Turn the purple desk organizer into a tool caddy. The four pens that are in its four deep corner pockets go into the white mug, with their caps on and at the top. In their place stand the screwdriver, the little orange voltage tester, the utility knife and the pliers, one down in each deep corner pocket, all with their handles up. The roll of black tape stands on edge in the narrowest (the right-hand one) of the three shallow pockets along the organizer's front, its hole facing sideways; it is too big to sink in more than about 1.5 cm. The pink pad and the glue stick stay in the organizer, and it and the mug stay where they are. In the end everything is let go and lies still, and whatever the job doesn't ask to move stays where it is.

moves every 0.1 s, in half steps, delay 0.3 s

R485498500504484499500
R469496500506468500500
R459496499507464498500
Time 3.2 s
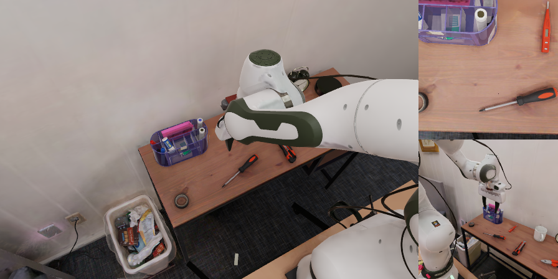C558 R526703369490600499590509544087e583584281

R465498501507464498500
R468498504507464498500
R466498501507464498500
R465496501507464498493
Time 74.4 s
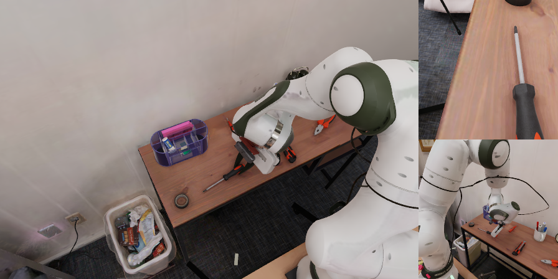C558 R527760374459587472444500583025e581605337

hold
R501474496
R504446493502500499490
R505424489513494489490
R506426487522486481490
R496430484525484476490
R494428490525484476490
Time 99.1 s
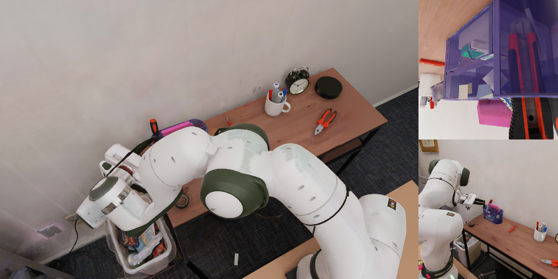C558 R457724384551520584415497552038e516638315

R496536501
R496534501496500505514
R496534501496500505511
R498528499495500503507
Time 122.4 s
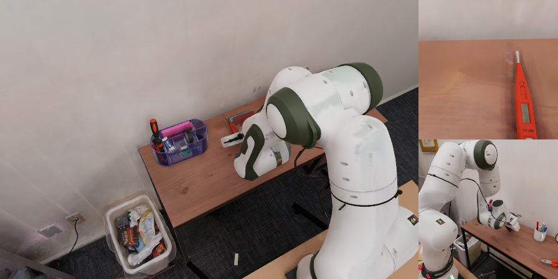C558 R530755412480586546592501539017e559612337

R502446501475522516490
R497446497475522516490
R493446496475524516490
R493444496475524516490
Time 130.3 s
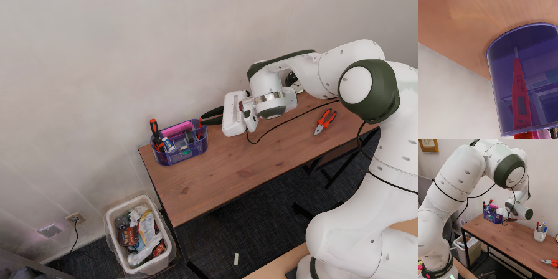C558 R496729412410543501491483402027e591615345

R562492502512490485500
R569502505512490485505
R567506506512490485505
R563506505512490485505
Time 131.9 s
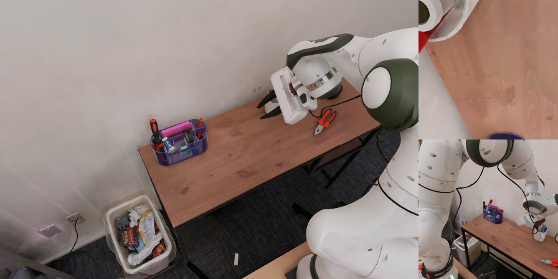C558 R550729419438579499521515403041e595602332

R564506507508486486500
R564506507506486485505
R564506507506486485505
R564508509506484485505
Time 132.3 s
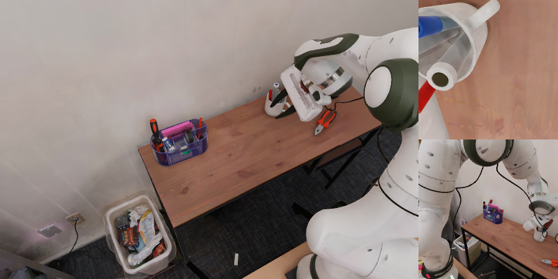C558 R564730421448586498533518407046e596602331

R564508509506484485500
R566508510506484485500
R564508509506484485500
R562510509504486485500e498506508
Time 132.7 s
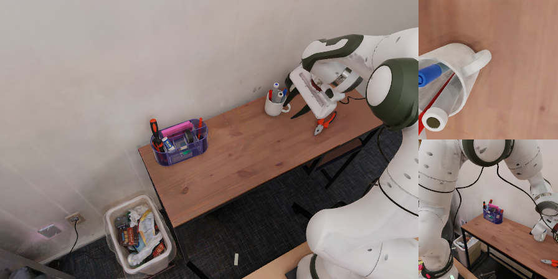C558 R580731423460592497547518413053e598602332

R563514511504486485505e497508512
R561516511504484485507
R561518511504484485500
R562522509504484485500
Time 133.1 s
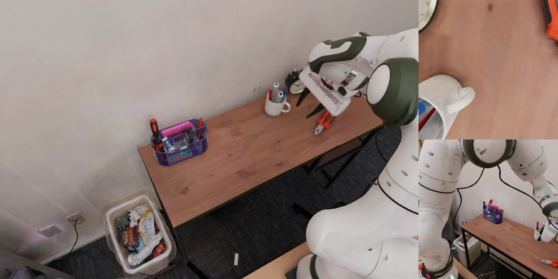C558 R593733424470595497557515419054e599603333

R559524510502482484500
R553526510502484486505
R543524510501488488505
R534520505503490490500
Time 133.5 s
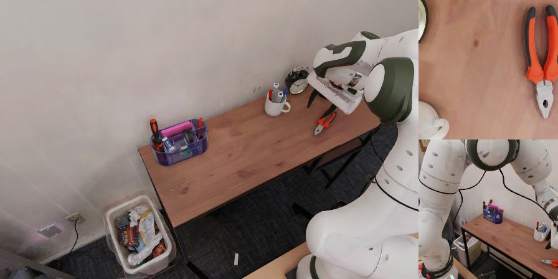C558 R606737426482598497568510427060e599606335

R516510502502494494500
R512508503501496496500
R515510504499494496500
R518514503501494496500
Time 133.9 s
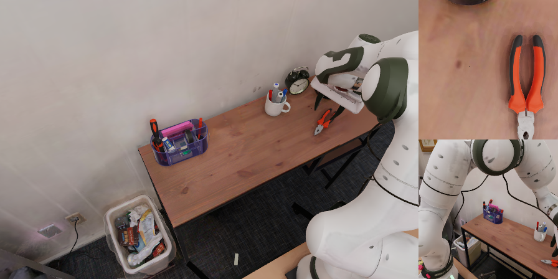C558 R615741428491599496574505433064e600609338

R514514504501496498500
R510510501501496496500
R512508503
R512508503501496496500
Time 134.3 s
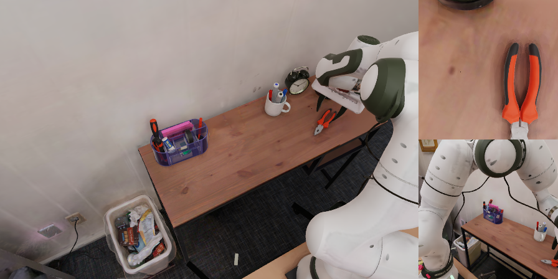C558 R618744428494600496577502436064e601610340

R512508503
R504506501
hold
hold
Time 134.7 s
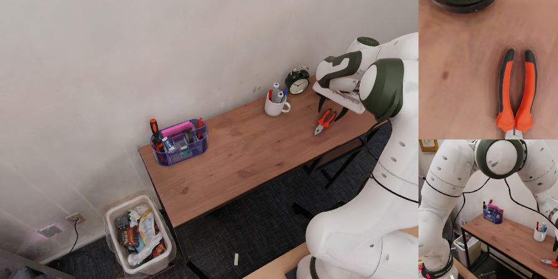C558 R620745428496600496578501438064e601611340

hold
R514510518
R527520537500502500500
R537532547500504500500
R530532541498504501500
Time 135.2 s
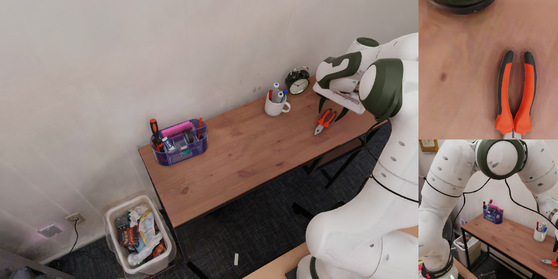C558 R621745429497600496579500438064e601612341

R516516523
R509518513
R506524508500502500500
R506532510
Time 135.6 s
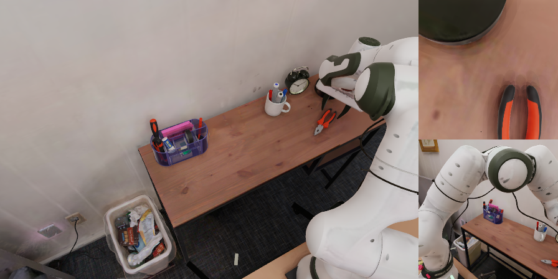C558 R627751437497600496577500436064e604620347

R504528509
R501516504
R500514500
R502514501
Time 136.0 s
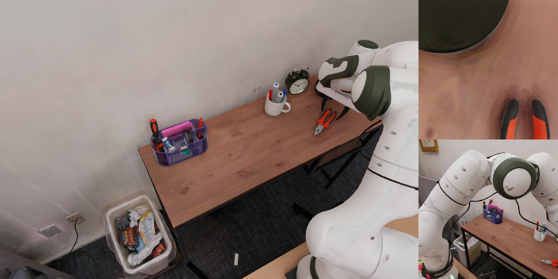C558 R629757439497600496576500436064e605625350

R501510502
R499510502
R499512502
R500514500
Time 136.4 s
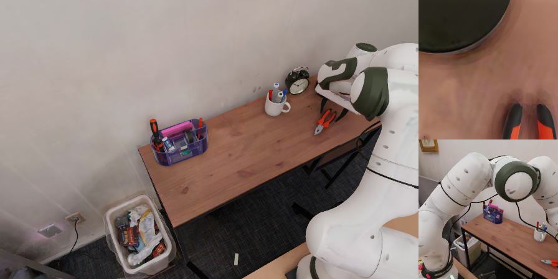C558 R629760439497600496576500436064e606627351

R502508501500500500460
R500500500500500500460
R500500500500500500460
R500500500500500500460
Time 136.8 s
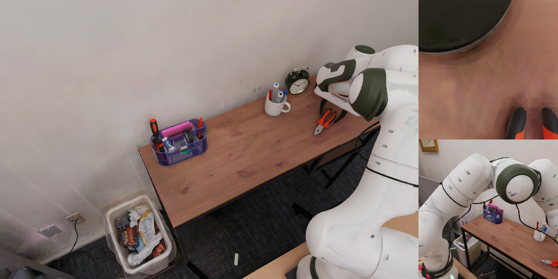C558 R629762439497600496576500436049e606628352

R500500500500500500460
R500500500500500500460
hold
hold
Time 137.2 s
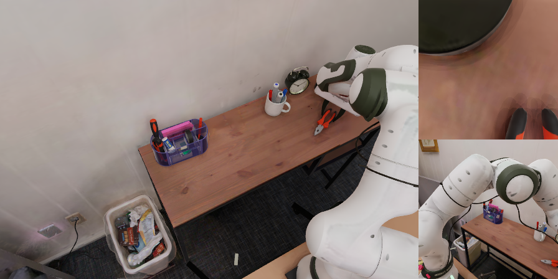C558 R629762439497600496576500436047e606627351

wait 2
R500458500504496501490
R500418500508494502490
R497386497517486507490
R495392495522480510490
R493404494526478511490
R491404493526478509490
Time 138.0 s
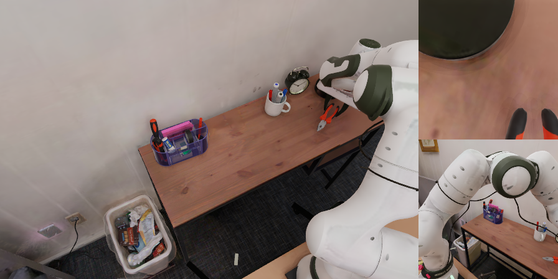C558 R629751440496600501579503439047e606622347

R479398492526478509490
R474398491525478509490
R465404490525478509490
R459408489526478509490
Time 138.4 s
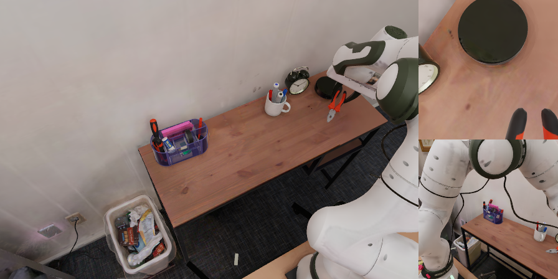C558 R628729440488598518587519455047e606607334

R447414483526478511490
R441418480526478509490
R431426479526478509490
R424432475526478509490
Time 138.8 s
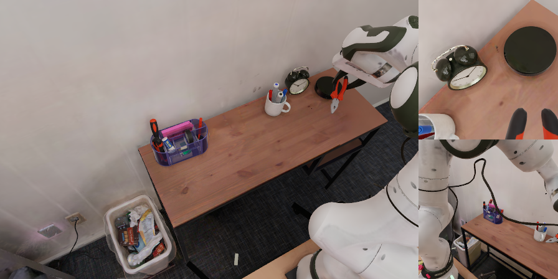C558 R620708438478592533592531475047e602596320

R428450476523482508490
R437462479519484507490
R445474483515486506490
R440476484517486507490
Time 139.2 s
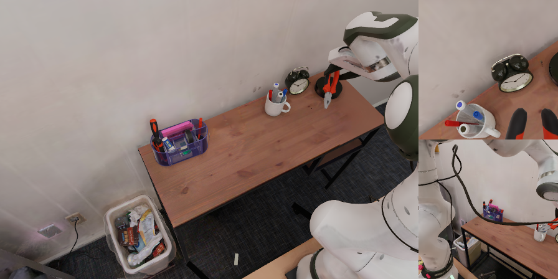C558 R605693434466583545592539497047e592589308

R435476480519486505490
R435478478519486505490
R437484479517486505490
R436486483517486507490
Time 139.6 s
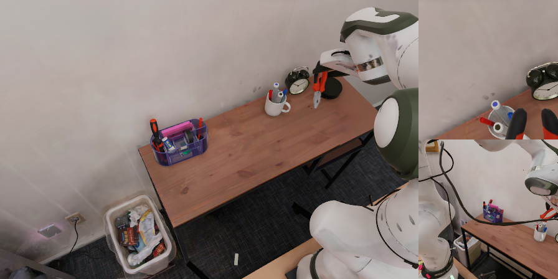C558 R593687431457575550590543513047e585586301

R436490483517486507490
R435488480517486505490
R435490480519486505490
R435492480517486507490
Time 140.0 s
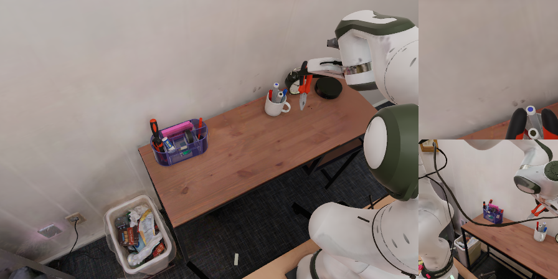C558 R579684427449567554586544528047e580585295

R437492481517486507490
R437490481519486505490
R437490481519486505490
R435492480517486507490e500498484
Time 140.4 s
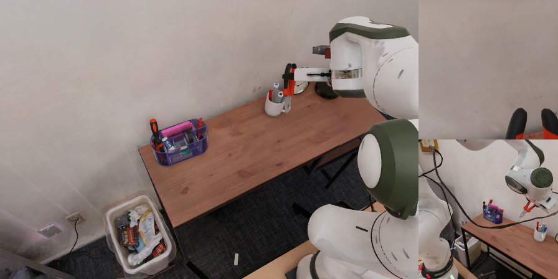C558 R564683423440558555580542543047e576585291

R434490482517486507490
R437492481517486505490
R437492481517486505490
R437490481519486507490
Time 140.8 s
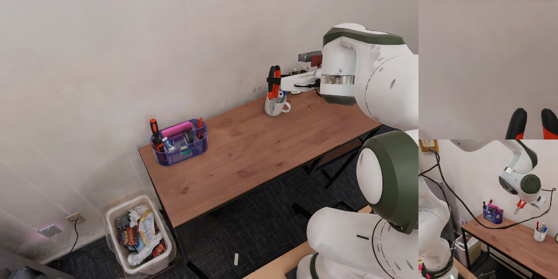C558 R550681419431548555572539557047e575585288

R436492483517486507490
R437494481517486507490
R434490482517486505490
R436492483517488505490
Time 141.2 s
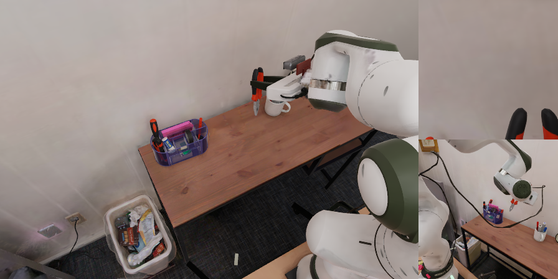C558 R536680414423538552564534569047e575585286

R436496483517486507490
R434498482519486507490
R438500485517486507490
R440510486517486507490
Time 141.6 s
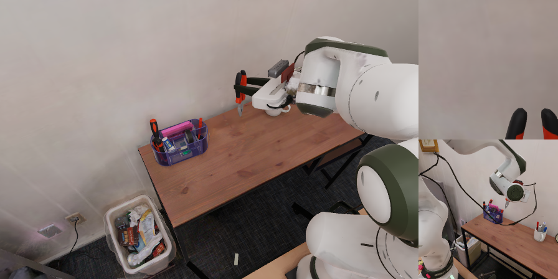C558 R520678410416528546553526581047e574585287

R440522486517486507490
R445530487517488507490
R453540489517486505490
R462546494517486505490
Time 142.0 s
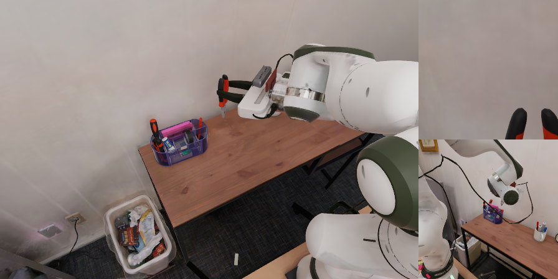C558 R508679406411520540544518588047e575585292

R470552496515486506490
R482530499511492505490
R487520501507494504490
R486518496508494502490
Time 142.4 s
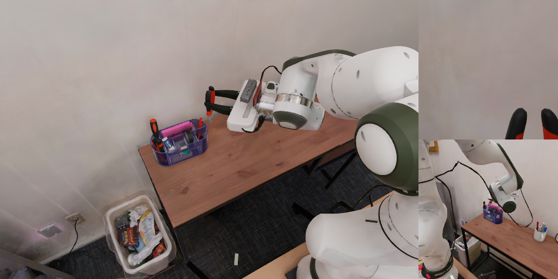C558 R498691403406511531532507594047e579588307

R485528496506494502490
R492524500505496504490
R494512500506496502490
R492510500
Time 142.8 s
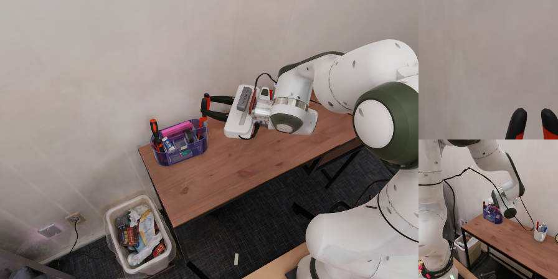C558 R495696402404508528528503596047e582592316

R492510500502498501490
R492510500504498501490
R496512501
R496510501503498503490
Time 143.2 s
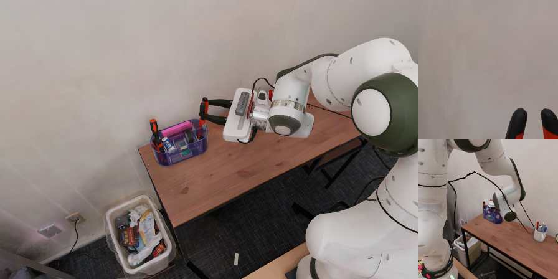C558 R494699402404507526526501596047e583594321

R496504499
hold
R500496500
R500496500
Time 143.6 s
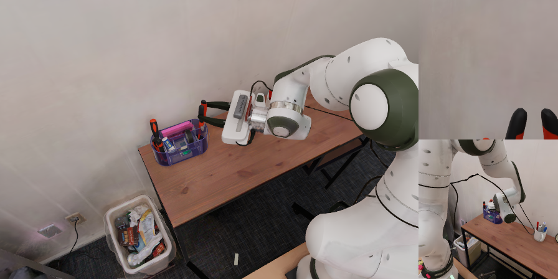C558 R493701402403506525525500597047e584596324

R499496502
hold
hold
hold
hold
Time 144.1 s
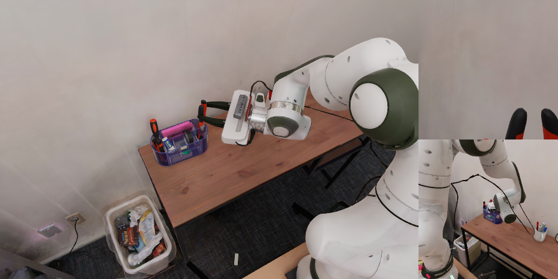C558 R493701402403505525525499597047e584596325

R500516500
R501530498
R500546500
R499548504
R499544504
R498544501
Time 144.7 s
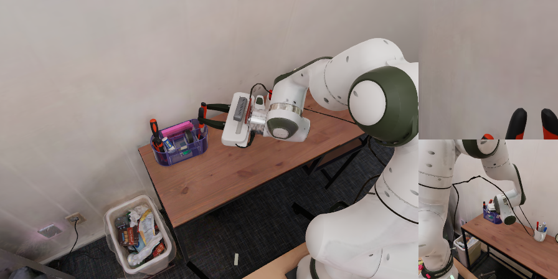C558 R493707401403505525525500597047e585599329

R498544501
R498546501
R499544502
R499538502
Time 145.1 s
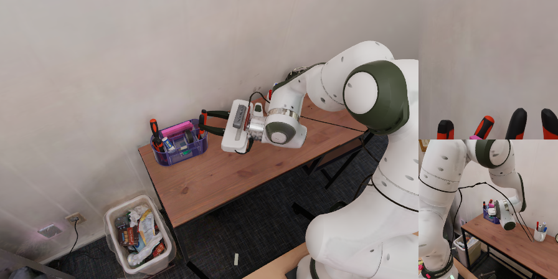C558 R493716401403505525525500597047e587605337

R499526502
R499522502
R498518501
R498518501
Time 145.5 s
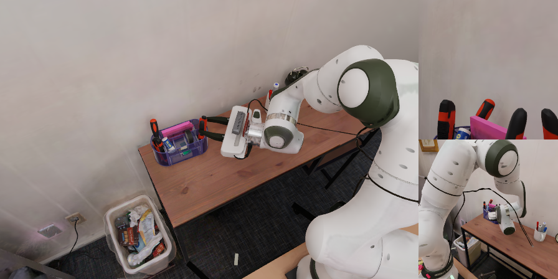C558 R493724401403505525525500597047e588611342

R498516499
R500510500
R500510500
R498512501
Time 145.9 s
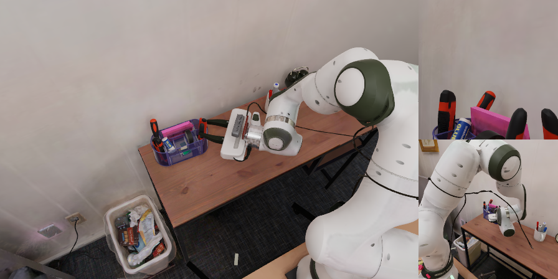C558 R493727401403505525525500597047e588613345

R498514501
R498508501500500500514
R500502500500500500510
R500500500500500500507
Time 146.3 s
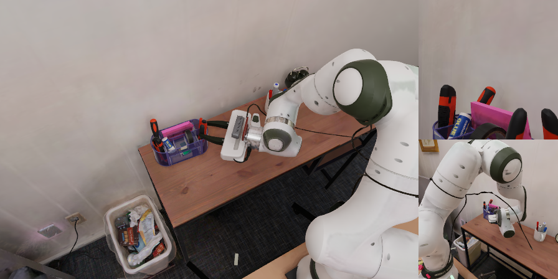C558 R493729401403505525525499597047e588615346

hold
hold
hold
hold
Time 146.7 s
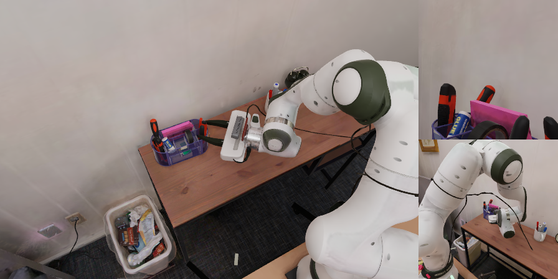C558 R493729402403505525525499597057e589615346

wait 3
R522492494
R544482489
R560468485
R554462486
R542458484500498500509
R541454486500500500509
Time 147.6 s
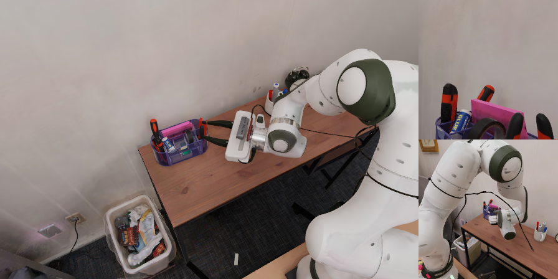C558 R501727400403505526526499597057e590612343

R543448487500500500515
R543446487500500500511
R541444488499500502515
R541442488499500502511
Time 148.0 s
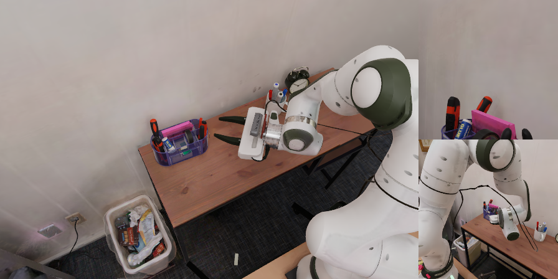C558 R509719398403506525525499597068e592604335

R524466490500500500505
R507490496
R494504498
R498504501
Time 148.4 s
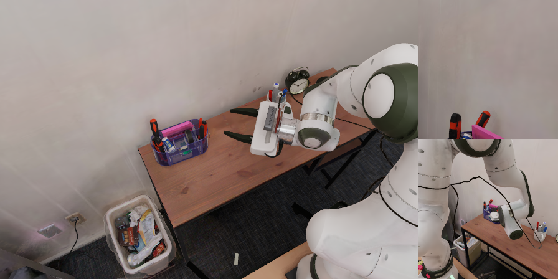C558 R518707396403505525525499597086e591596324

hold
hold
hold
hold
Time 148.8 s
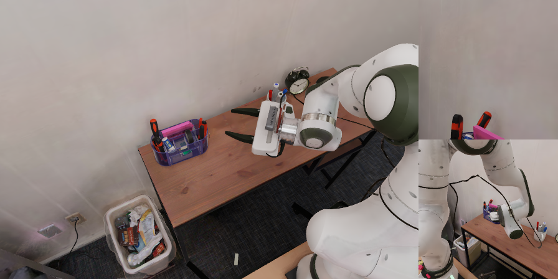C558 R517708395403505525525500597086e591595323

hold
hold
hold
hold
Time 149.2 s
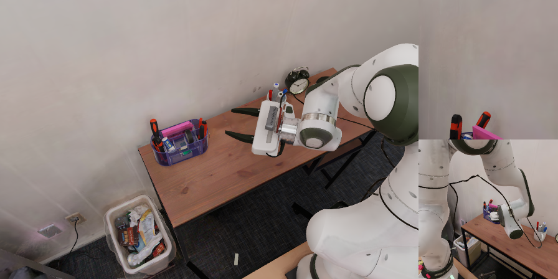C558 R517708395403505525525499597086e591595323

hold
hold
hold
hold
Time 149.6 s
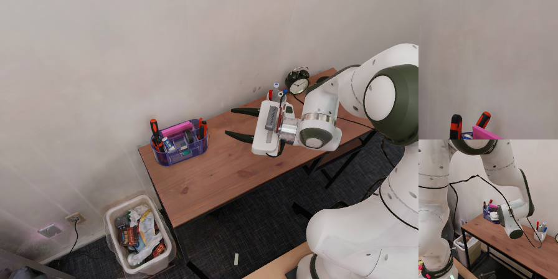C558 R517708395403505525525499597086e591595323

hold
hold
hold
hold
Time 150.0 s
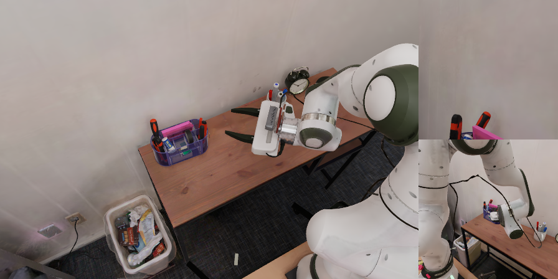C558 R517708395403505525525499597086e591595323

done
